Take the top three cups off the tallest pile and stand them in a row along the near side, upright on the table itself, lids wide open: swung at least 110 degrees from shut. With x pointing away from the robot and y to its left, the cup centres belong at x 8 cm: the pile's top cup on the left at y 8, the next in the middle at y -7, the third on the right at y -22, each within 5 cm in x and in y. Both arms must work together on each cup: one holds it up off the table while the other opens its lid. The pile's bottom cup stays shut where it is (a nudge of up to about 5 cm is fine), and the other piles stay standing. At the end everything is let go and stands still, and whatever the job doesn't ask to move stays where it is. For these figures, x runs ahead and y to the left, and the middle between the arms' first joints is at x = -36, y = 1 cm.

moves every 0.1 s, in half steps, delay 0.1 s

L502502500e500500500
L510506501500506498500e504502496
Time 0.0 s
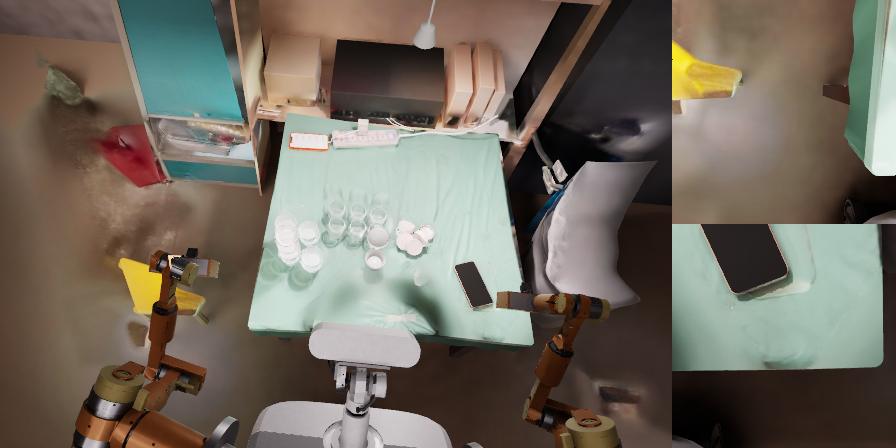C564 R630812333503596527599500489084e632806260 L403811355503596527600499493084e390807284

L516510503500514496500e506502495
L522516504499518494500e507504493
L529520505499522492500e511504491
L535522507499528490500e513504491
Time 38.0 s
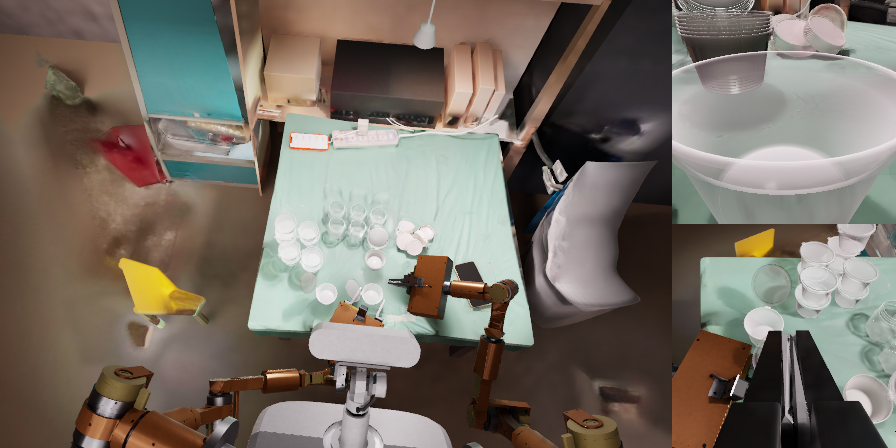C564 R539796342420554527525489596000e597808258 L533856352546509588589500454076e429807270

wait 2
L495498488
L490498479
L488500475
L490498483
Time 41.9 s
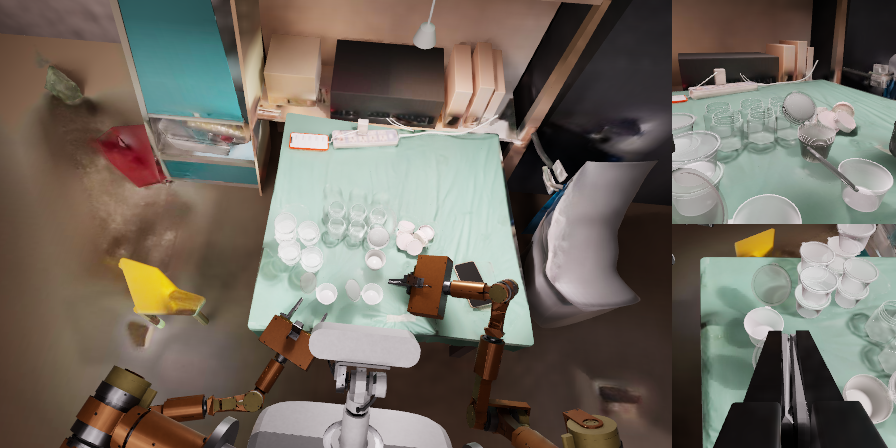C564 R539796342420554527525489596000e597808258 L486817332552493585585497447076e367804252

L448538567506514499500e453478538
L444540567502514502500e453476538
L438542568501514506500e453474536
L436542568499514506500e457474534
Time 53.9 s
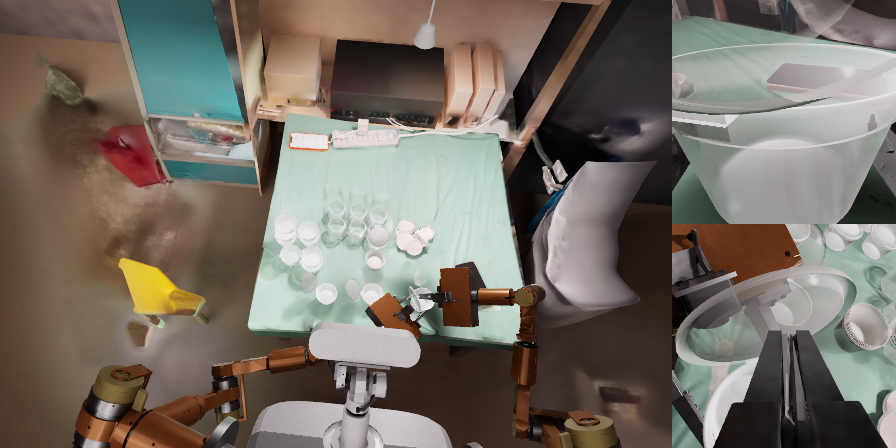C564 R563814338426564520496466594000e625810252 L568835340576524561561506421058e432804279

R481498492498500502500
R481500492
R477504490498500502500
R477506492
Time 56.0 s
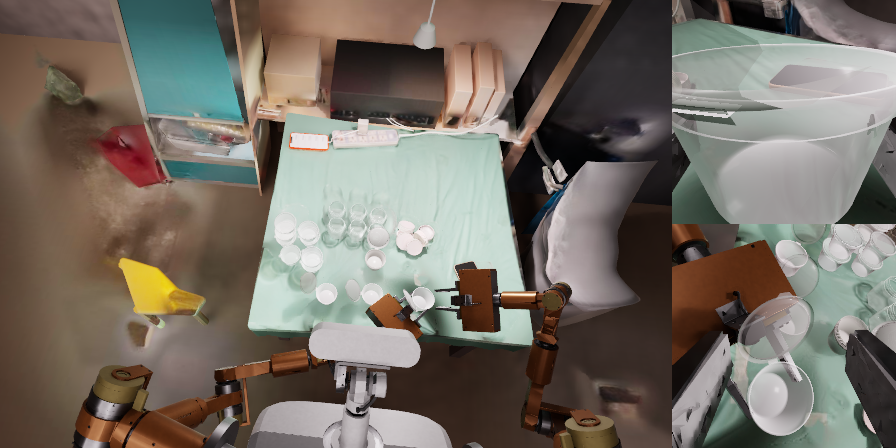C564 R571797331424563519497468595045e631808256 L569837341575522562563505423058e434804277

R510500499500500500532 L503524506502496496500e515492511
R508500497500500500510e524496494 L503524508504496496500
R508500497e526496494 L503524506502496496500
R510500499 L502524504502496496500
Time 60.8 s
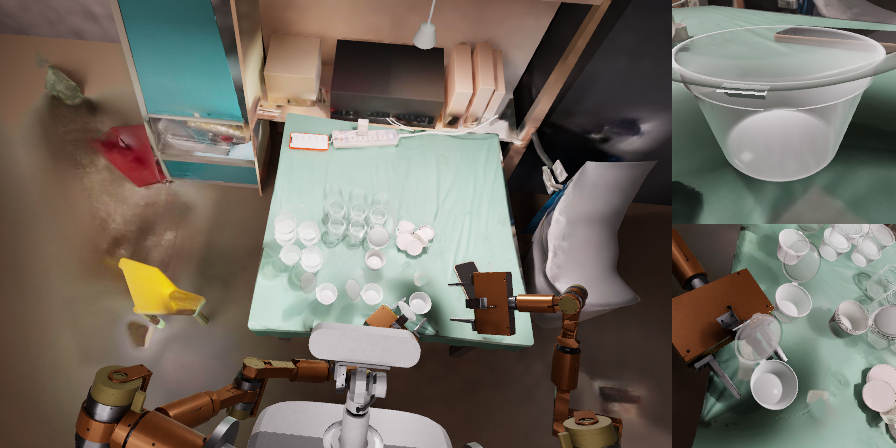C564 R580796329424563519497467594083e648804252 L567857340572515568569501427084e448797280

L480500484
L478502482
L480502484e475508512
L481500486e475506514
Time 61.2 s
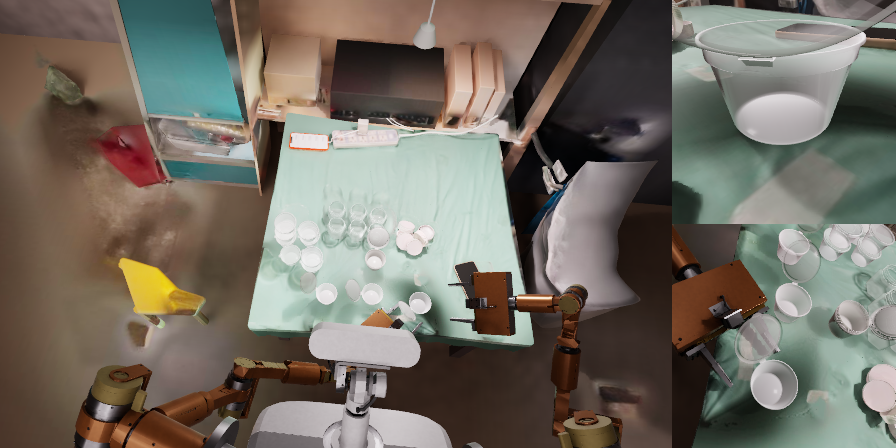C564 R580796329424563519497467594083e648804252 L564857336572515568569500427084e442799281

L480498484
L478496482
L483496487
L478480484
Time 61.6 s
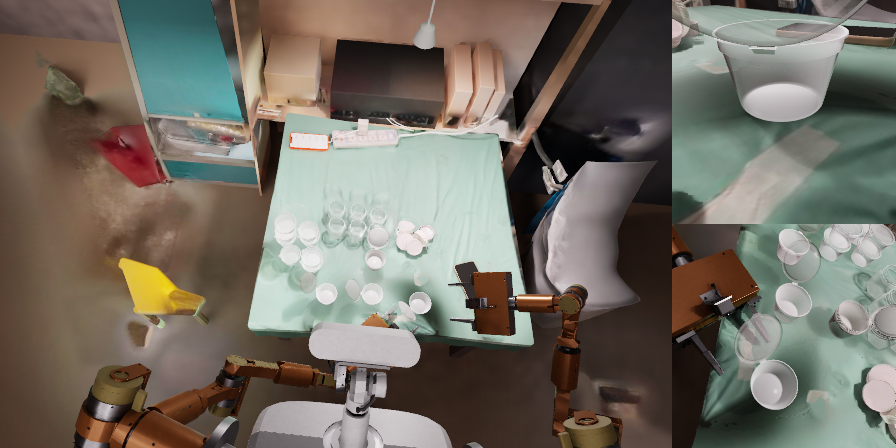C564 R580796329424563519497467594083e648804252 L560856333572514568569501427084e435801282

L472462474
L465446469
L461436467
L476464484
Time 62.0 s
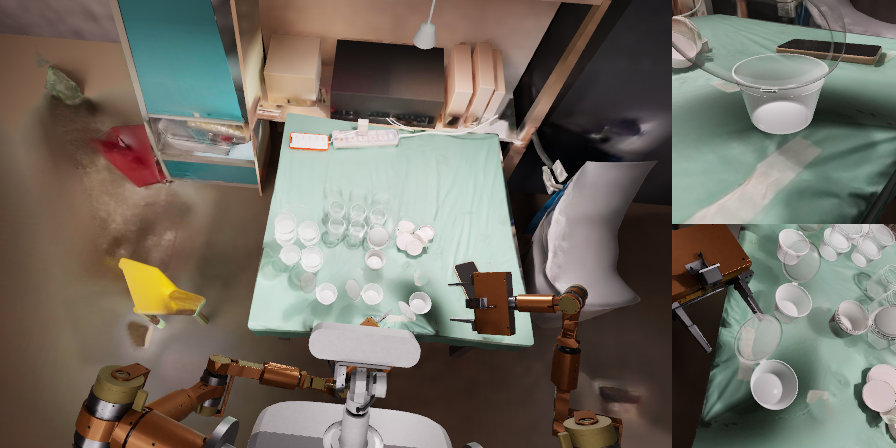C564 R580796329424563519497467594083e648804252 L554847327572514568569501427084e425804283

L492494499
hold
hold
hold
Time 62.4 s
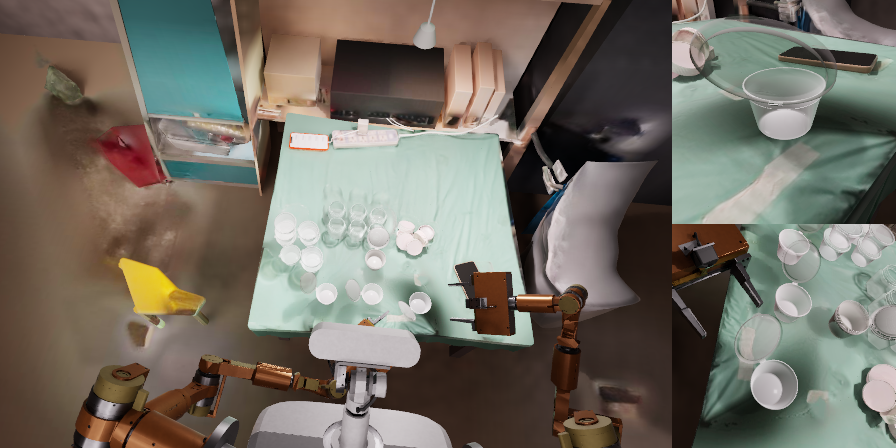C564 R580796329424563519497467594083e648804252 L552844326572514568569501427084e421805283

hold
hold
hold
hold
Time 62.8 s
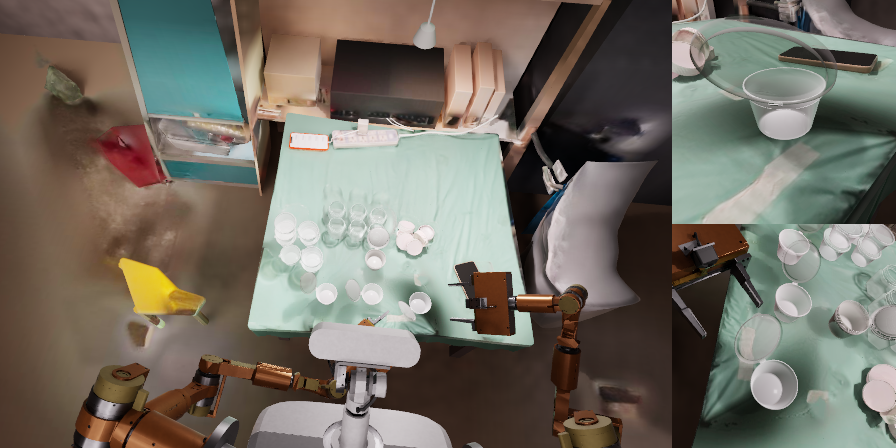C564 R580796329424563519497467594083e648804252 L552844326572514568569501427084e421805283

hold
hold
hold
hold
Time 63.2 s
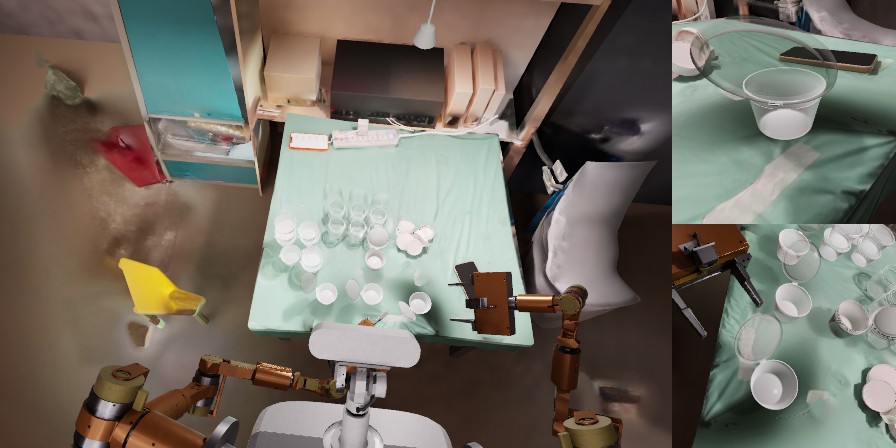C564 R580796329424563519497467594083e648804252 L552844326572514568569501427084e421805283

hold
hold
hold
hold
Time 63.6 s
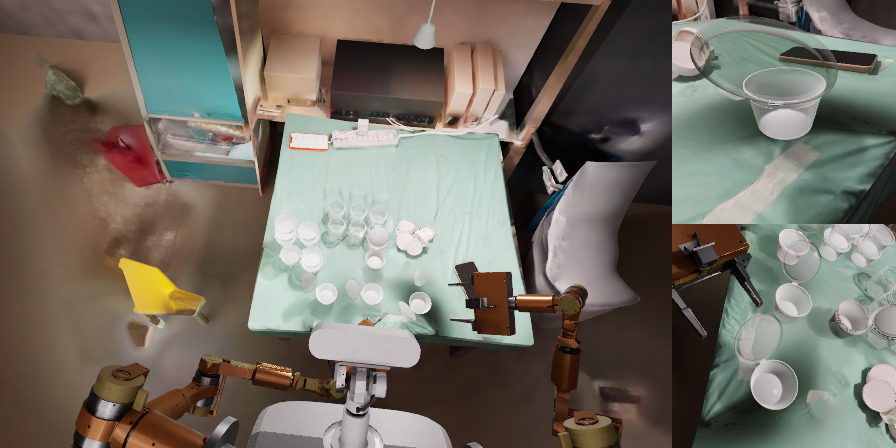C564 R580796329424563519497467594083e648804252 L552844326572514568569501427084e421805283

done
